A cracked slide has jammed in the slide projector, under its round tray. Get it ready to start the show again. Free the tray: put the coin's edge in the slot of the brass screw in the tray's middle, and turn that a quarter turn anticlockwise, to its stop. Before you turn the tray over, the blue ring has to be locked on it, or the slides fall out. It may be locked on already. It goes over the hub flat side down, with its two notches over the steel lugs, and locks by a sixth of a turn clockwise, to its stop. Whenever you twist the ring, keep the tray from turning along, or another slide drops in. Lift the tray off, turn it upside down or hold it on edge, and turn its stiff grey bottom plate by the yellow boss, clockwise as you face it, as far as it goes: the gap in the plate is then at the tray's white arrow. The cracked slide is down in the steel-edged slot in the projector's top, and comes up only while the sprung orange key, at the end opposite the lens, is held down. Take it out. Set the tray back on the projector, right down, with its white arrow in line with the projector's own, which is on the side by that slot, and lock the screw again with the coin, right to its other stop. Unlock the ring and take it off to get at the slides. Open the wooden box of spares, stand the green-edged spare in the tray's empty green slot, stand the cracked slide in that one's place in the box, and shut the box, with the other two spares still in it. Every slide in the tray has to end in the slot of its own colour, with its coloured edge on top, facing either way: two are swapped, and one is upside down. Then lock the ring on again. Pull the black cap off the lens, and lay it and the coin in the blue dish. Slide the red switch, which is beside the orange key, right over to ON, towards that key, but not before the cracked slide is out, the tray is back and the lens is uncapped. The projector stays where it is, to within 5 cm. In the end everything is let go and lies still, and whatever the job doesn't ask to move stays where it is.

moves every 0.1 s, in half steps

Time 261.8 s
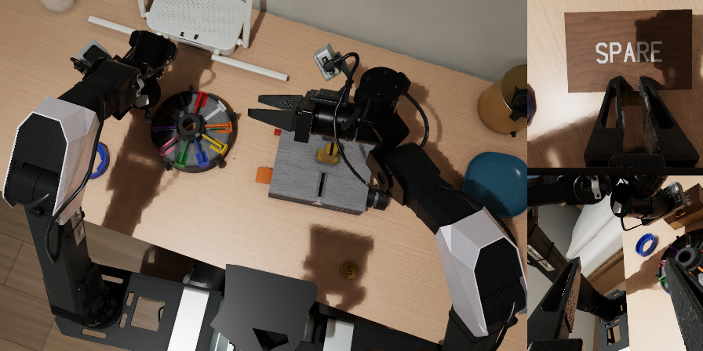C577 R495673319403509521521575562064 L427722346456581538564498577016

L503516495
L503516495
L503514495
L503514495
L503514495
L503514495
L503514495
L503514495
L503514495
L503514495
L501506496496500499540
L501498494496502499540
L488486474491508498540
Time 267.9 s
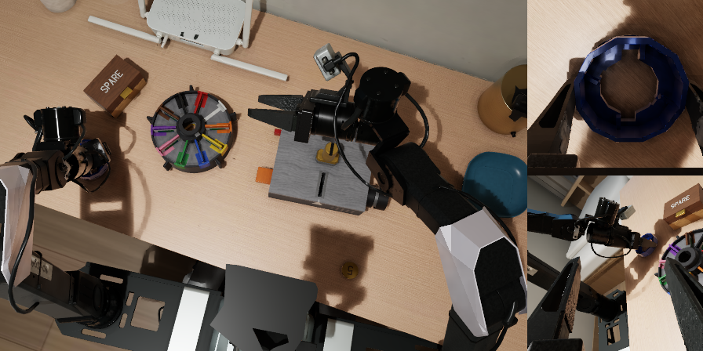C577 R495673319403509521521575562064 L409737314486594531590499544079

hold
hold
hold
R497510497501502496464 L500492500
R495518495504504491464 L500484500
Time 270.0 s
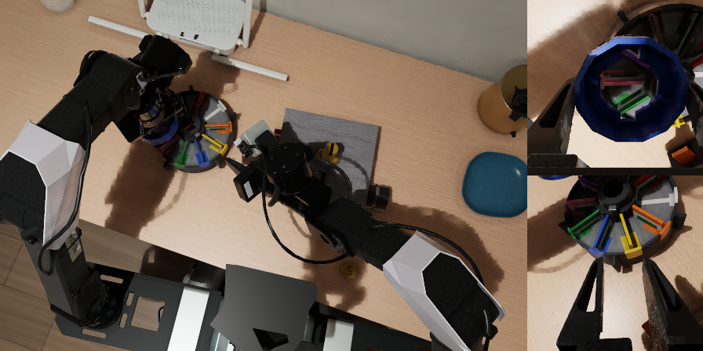C577 R484710309436555554573521565029 L450710325491599514580498560079

R481544480508504478500 L566500521491496498490
R482542483506504482500 L549510516493498497490
R485540487507504484500 L536518513496498499490
R487538488505502485500 L524516509
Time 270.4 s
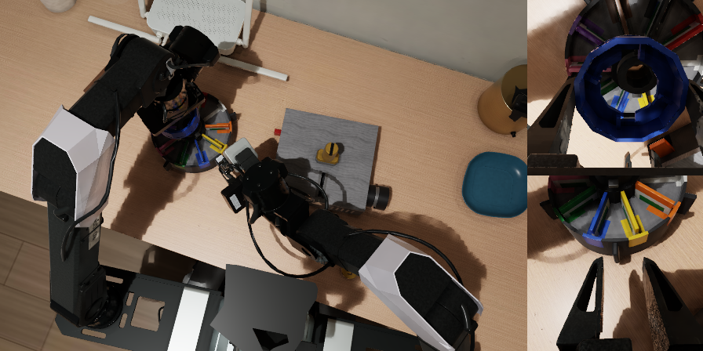C577 R481718307446559559577508563029 L459711327492599510579500562079

R490530490504502489500 L520510508498498498490
R491522496503500493500 L511506504
R491516498503500497500 L505502503
R494516501
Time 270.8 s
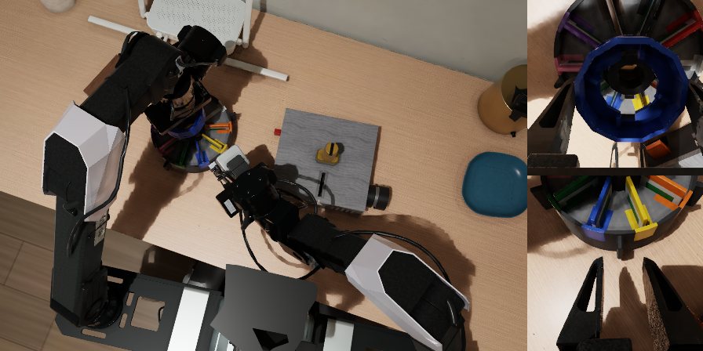C577 R480722306449560561578503562029 L461713328492599509579501562079

R496516499502500498500
R496516499
R494516499501500496500
R496512499
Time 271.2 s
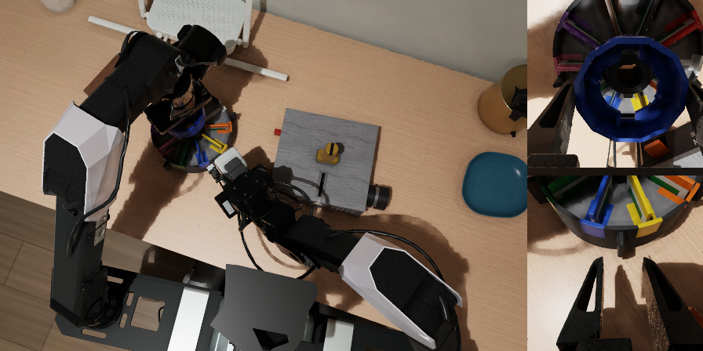C577 R479725306450561561578501562029 L461712328492599509578500562079

R496506499
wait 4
R498502502 L500504500
R495506505 L500508500
R492510510 L500512502
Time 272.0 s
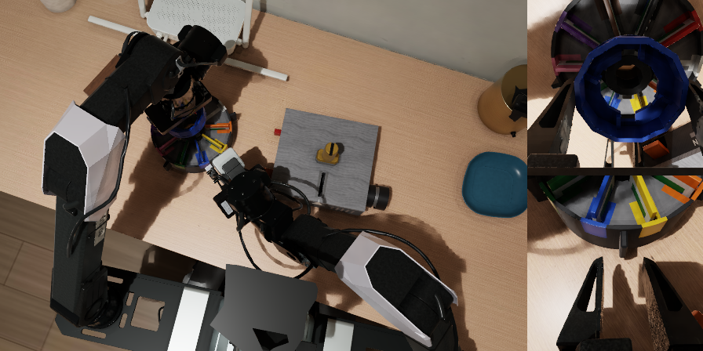C577 R478726307451561562578501562029 L461713328493599509578500562079

R490512512 L500514502
R492512512 L500512502
R494510511 L500508500
R494510510
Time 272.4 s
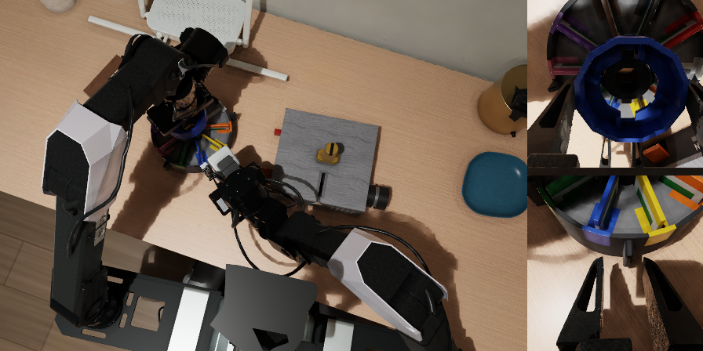C577 R476728308450561562578500562029 L461715328493599509578500562079

R494510511
R494510511
R497506507
R501502504
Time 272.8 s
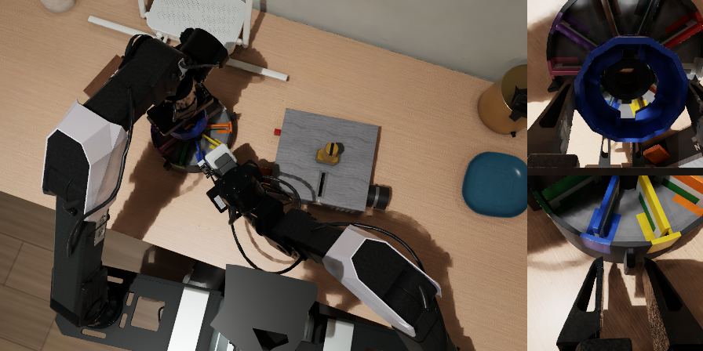C577 R475730309450561562578500562029 L462715328493599509578500562079

hold
hold
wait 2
R500500502500500500472
R500498500500500500472
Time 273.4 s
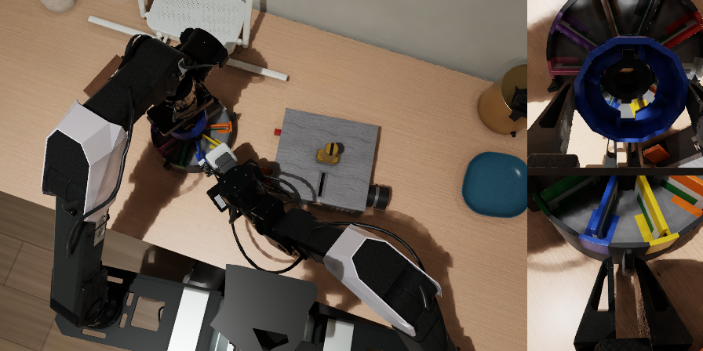C577 R475729310450561562578501562010 L462715328493599509578500562079

R500500500500500500486
R500500500500500500495
R500500500500500500495
R502500500500500500495
R500500500
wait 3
L498506500498502500490
L496512499498506500490
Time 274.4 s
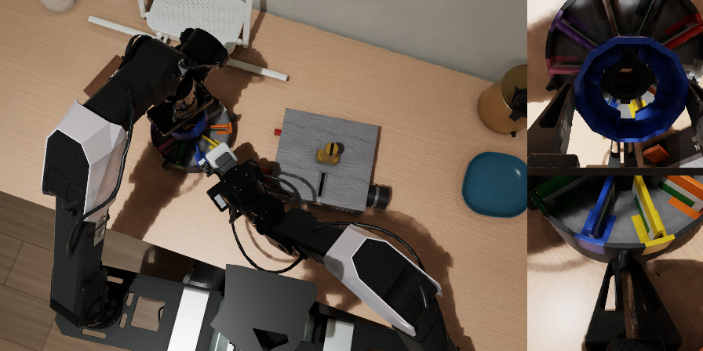C577 R475729310450561562578500562006 L462715328493599509578500562079

L496516499
L498516498
L498510500
L498506500
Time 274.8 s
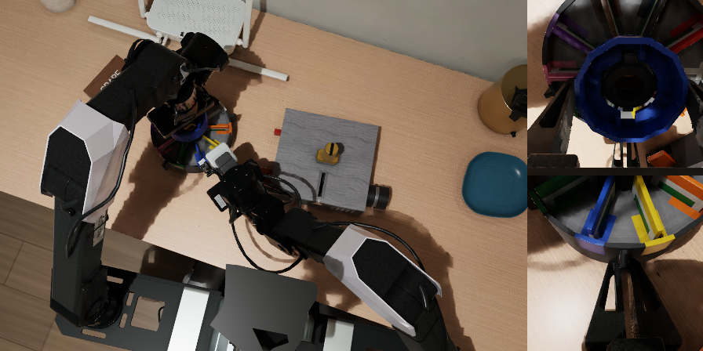C577 R475729310450561562578500562006 L461718328493599509580501560079

L498506500
L502504498
L503502493
L504502491
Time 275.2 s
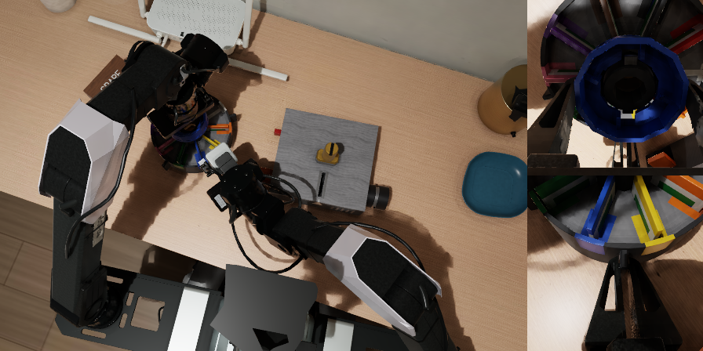C577 R475729310450561562578500562006 L461719328493599509580500560079

L504502491
L505502493
L503500495
L501500496
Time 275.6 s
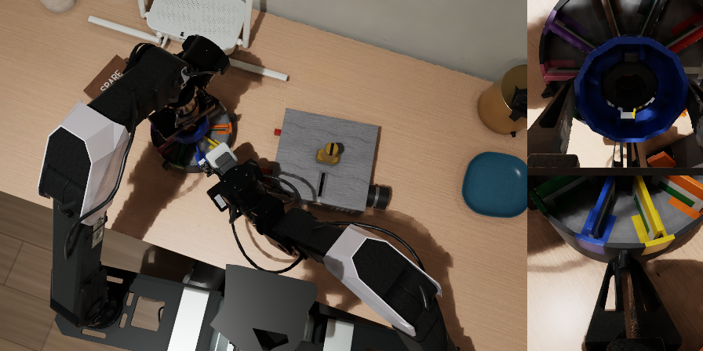C577 R475729310450561562578500562006 L462719327493599509580500561079

L501500496
L501500496
L501500496
L501500496
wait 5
L503500497
L503502497
L505502497502500502490
L505504497507500505490
L505504497510502508490
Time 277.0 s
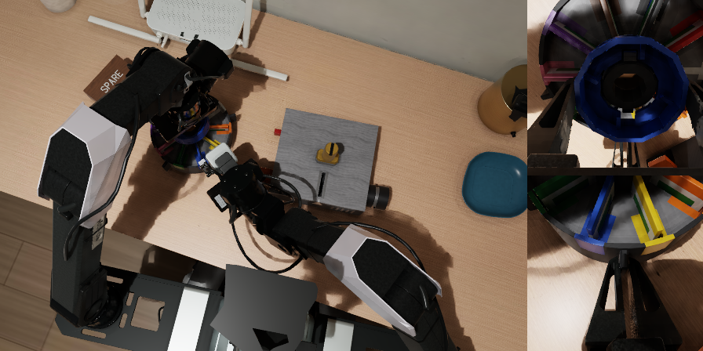C577 R475729310450561562578500562006 L462719327490599513579500561079

L503506497512502508490
L502508500512500510490
L500510500515500511490
L500512502515500511490
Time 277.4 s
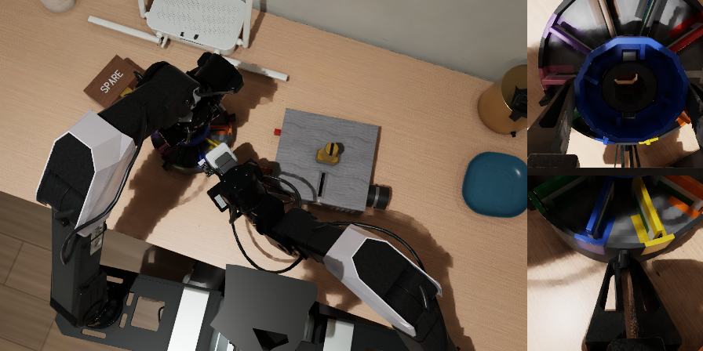C577 R475729310451561562578500562006 L462720327483596521580501560079

L499510504514500509490
L499508504509500504490
L497506505
L497504507
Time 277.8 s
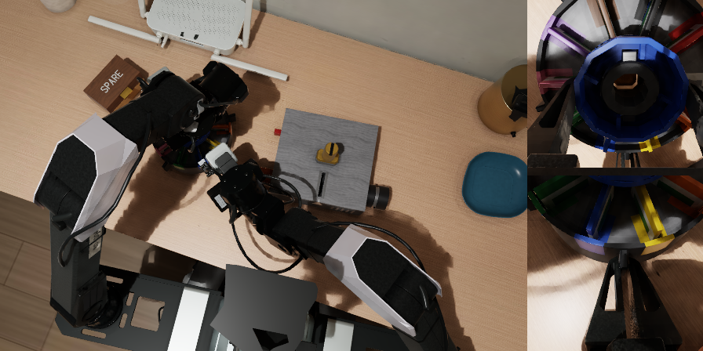C577 R475729310451561562578500562006 L462721327480594527580500560079

L497502507
L497502507
L497502507
L497502507
L497502507
L499502504
L501502504
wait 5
L500502500500506502490
L500502502500514502490
L500502500500526500490
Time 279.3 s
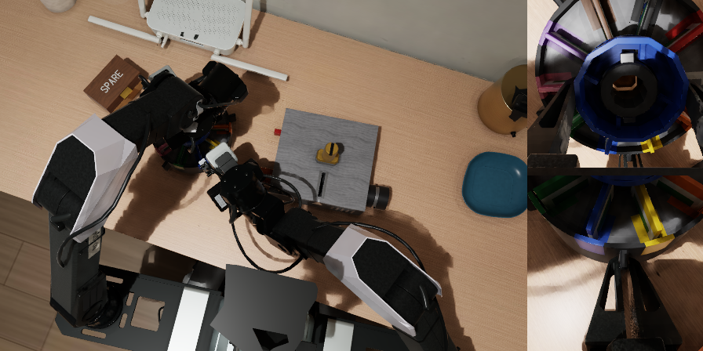C577 R475729310450561562578501562006 L462721327481594528583500556079

L500500500500534500490
L500500500500534498490
L502502498500534498490
L502502498500536500490
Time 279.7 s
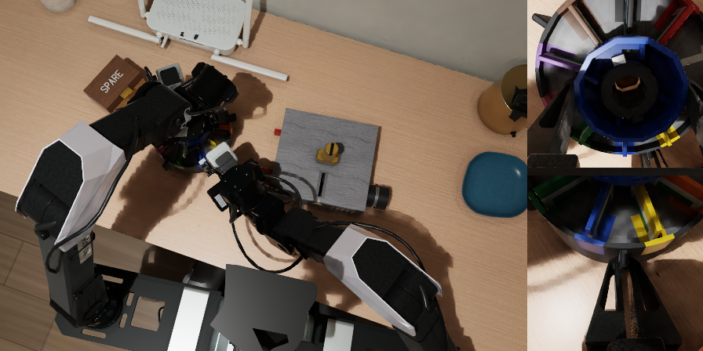C577 R475729310450561562578501562006 L462721328488594532594500534079

L502500498500536500490
L500502498500536500490
L500502498500536500490
L502502498500536498490
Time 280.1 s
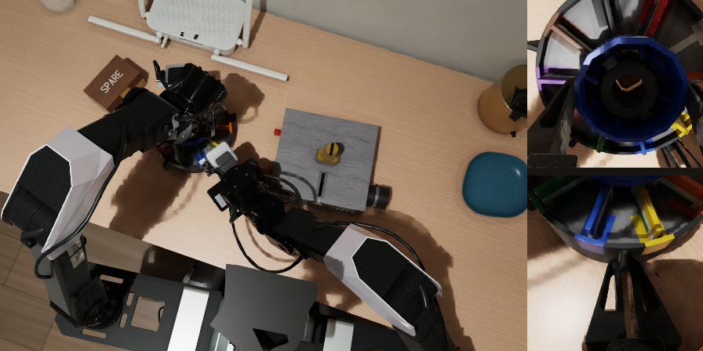C577 R475729310451561562578501562006 L463721328498594534600500504079

L502502498500536498490
L500500498500536500490
L499502496500536500490
L499502496500536500490
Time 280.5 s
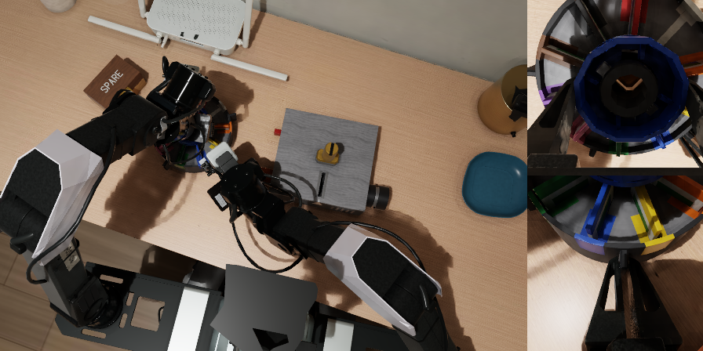C577 R476729310451561562578500562006 L463721328508594534597500477079

L501502496500536500490
L499502496498534500490
L499502496498532500490
L499502496500518500490
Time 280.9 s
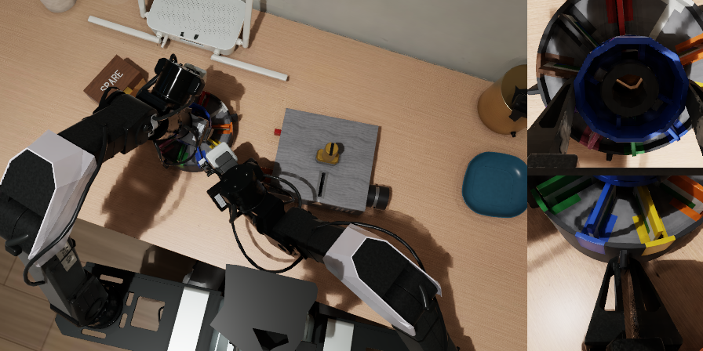C577 R475729310450561562578501562006 L464721328516594531590499457079

L497502497500506502490
L497502495
L499502494
L499502494
L497502495
L497502495
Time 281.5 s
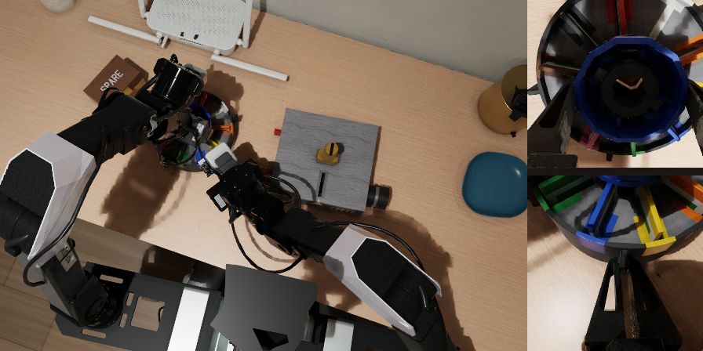C577 R475729310450561562578501562006 L464721328516593532590499456079

L497502495
L499502494
L497502497
L497502497
L497502497
L497500497
L497502497
L497500497
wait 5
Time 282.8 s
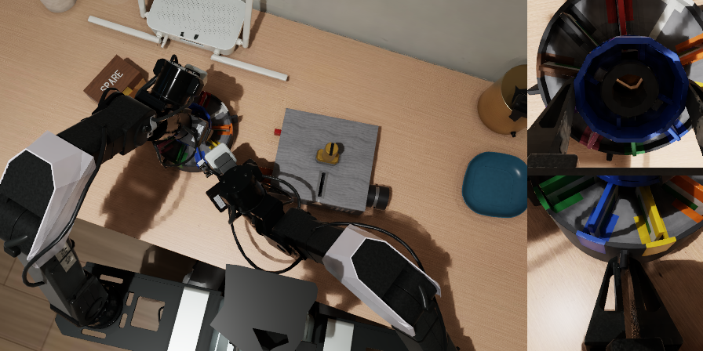C577 R475729310450561562578501563007 L464721328516594532589500455079

R502500502500500500522 L500500498498500500516
R502500502500500500522 L500500500498500500516
R502500502500500500516 L503500503500498498513
R498496498 L509494514507498494500
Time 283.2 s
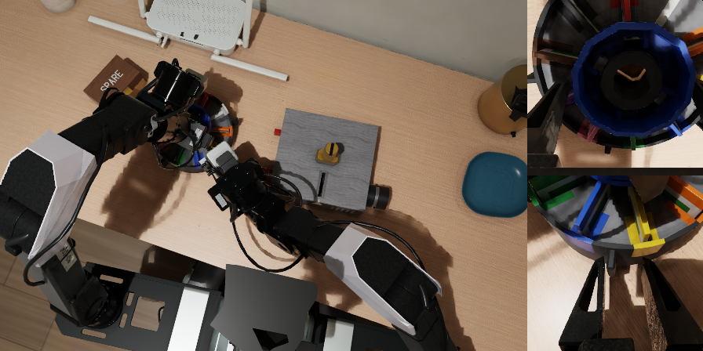C577 R476730310450561561578501562027 L463722326514595528589501454094

R495496497 L509492514507498494500
R495496497 L506494507
L503494505
R501496496 L503490503
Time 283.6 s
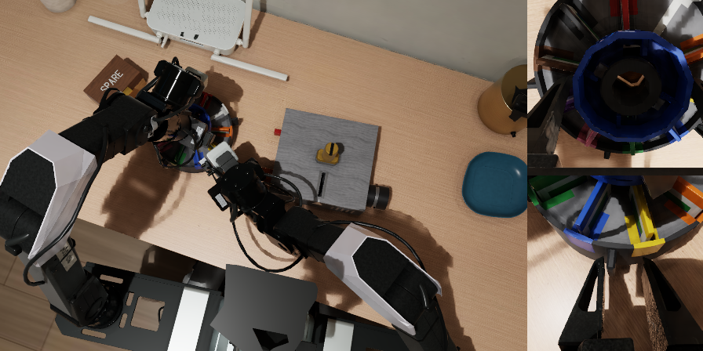C577 R476730310450561561578501562027 L463722327515594530589500454094

R505492495 L500486502
R515480483 L500472502502498500500
R525470472 L500458502504496499500
R539462465 L503460503510490500500
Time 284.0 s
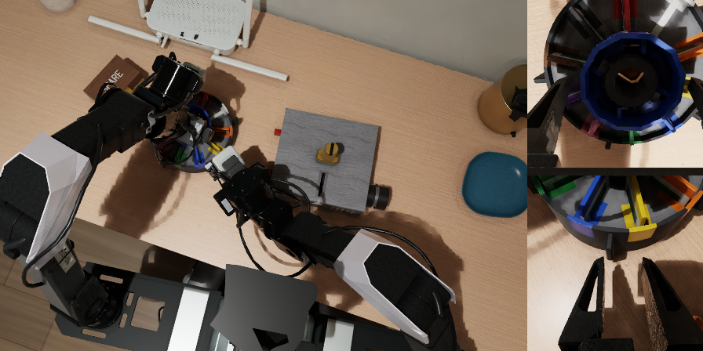C577 R480726307450562561578501563027 L463717327514594531590501457094

R547456463 L502468502514486499500
R545464470 L503478497512490499500
R547466471 L502486498513488501500
R555468470 L502490500516484501500
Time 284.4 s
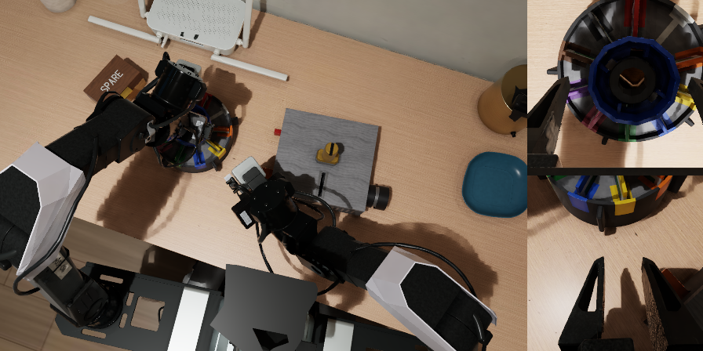C577 R489719300450562561578501563027 L463714328509591541595505468094

R559462471 L503494497516482501500
R541472483 L503496495510490500500
R541474483 L505496497510492500500
R550476475 L502494500515484501500
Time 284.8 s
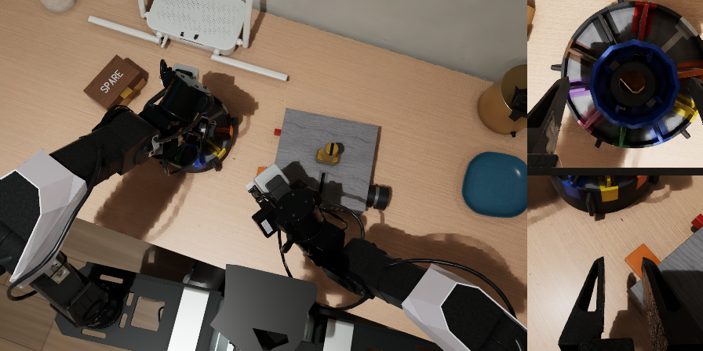C577 R497713296450561561578501563027 L463713328503587550597508479094

R561466470 L503494497516482501500
R541470481 L503496497510490500500
R541474481 L503498497510492500500
R550476475 L500496500516484501500
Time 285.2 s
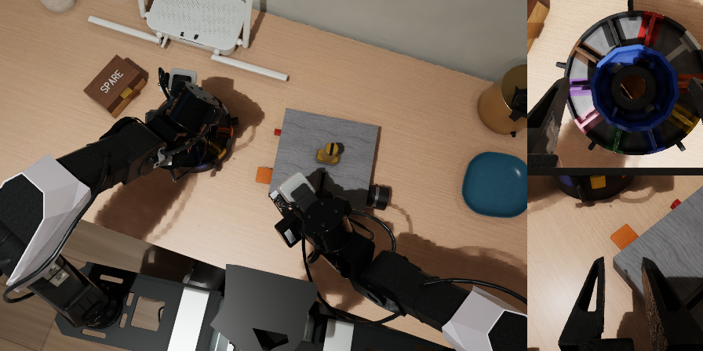C577 R507708291450561561578501563027 L462712328497581558599510491094

R561466470 L503496497516482501500
R541472483 L505498495510492500500
R535478484 L505498497510492500500
R537482482 L500498498513486501500
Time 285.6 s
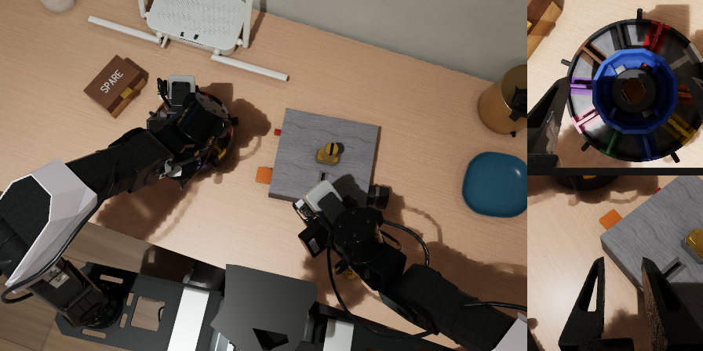C577 R515702287450561561578501563027 L462711328490576565599511502094

R539478481 L503498497510488500500
R532478485 L503500497508490500500
R524488489 L504500499506494501500
R513496495 L502500500513486501500
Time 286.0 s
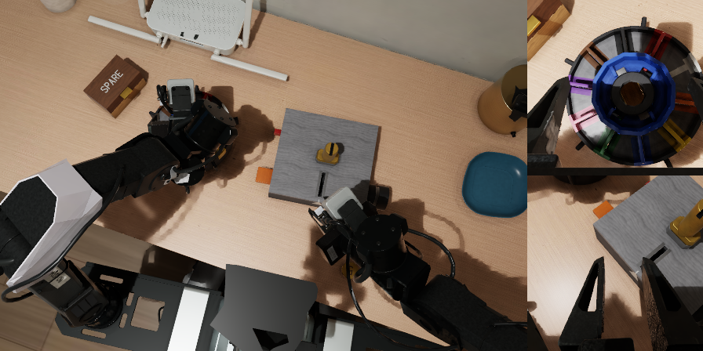C577 R521699284450561562578501563027 L462710328486572568599510509094

R504500499 L500498500521474502500
L503500497523472503500
L507502496521474504500
L507502496521474504500
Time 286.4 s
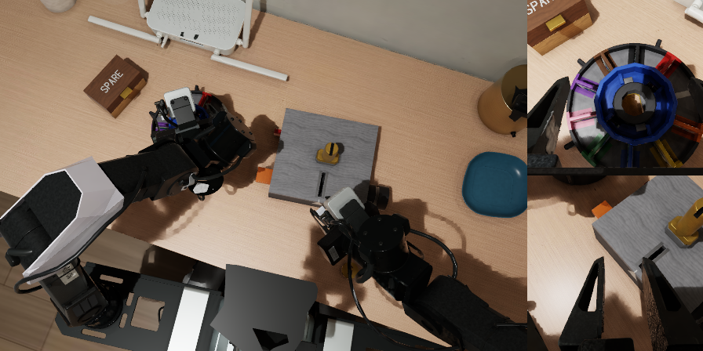C577 R521699284450560562578501563027 L461709328470560575594507532094

L508502498522474506500
L508508498520476506500
L508512498518476506500
L506518499510486506500
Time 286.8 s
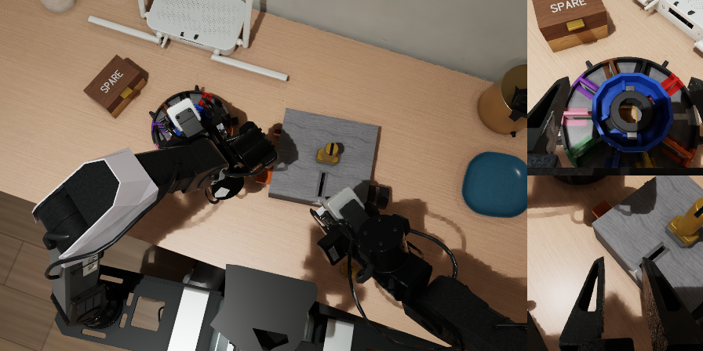C577 R521699284450561562578501563027 L461708328453546575585500553094

L508526500502496508500
L504522501503496503500
L502520500502496502500
L502516500
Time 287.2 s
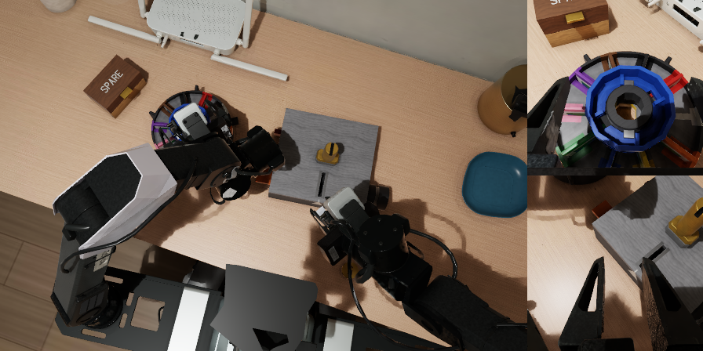C577 R521699284450561562578501563027 L461712328450544575583500556094

L502510500
hold
hold
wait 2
L500506500502502502500
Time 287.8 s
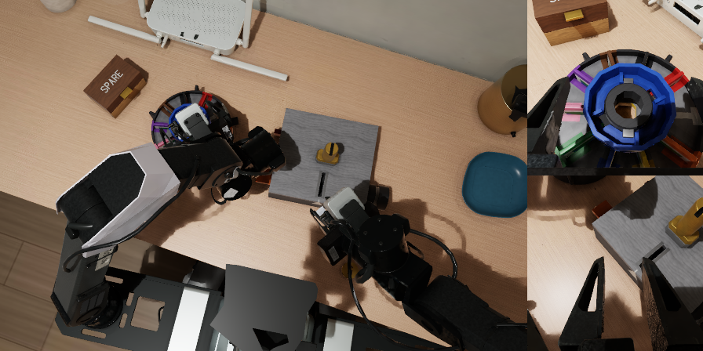C577 R521699284450561562578501563027 L462713328450543575583500556094

L502512500
L500520498500504500500
L502522500
L498520498500504500500
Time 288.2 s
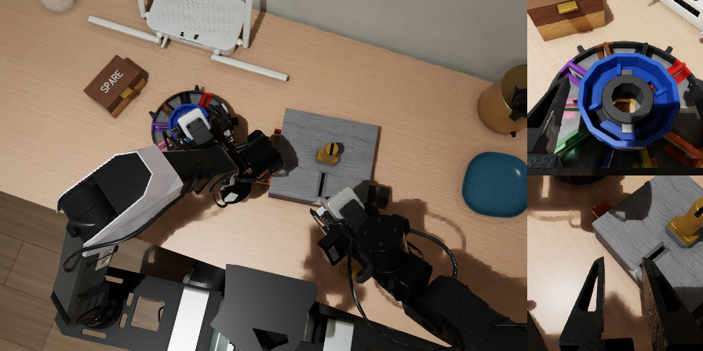C577 R521699284450561562578501563027 L462717328452543577585500553094

L500512500
L498510498
L498510500
L498514500
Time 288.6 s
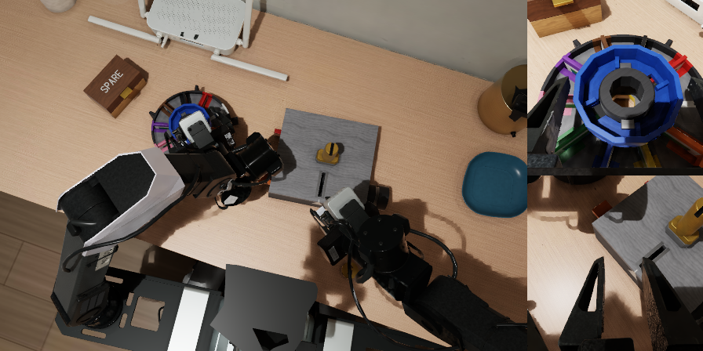C577 R521699284450561562578501563027 L463719328453542577585499552094

L498516500
L498512500
L496508501
L496502501
